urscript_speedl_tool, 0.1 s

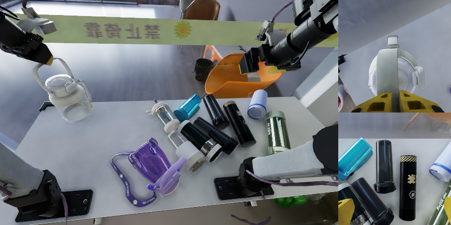R 307 244 405, -6 88 46, 99 0 13, 94. L -372 247 406, 15 92 36, 94 -2 -33, 6. Camera 542, 4 76 65, 100 -5 0

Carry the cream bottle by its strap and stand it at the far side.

speedl(in_tool([0.000, 0.000, 0.000, 0.00, 0.00, 0.00]), a=5) # right
rq_move(0) # right
speedl(in_tool([-0.042, -0.110, -0.011, 0.21, -0.01, -0.50]), a=5) # left
rq_move(255) # left
